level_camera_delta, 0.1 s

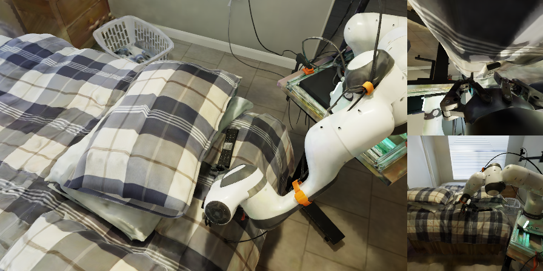R 109 961 568, 21 63 75, -94 -8 33, 63. Camera 1028, 0 80 60, 100 0 0

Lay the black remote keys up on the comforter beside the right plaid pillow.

R536438465502501503526
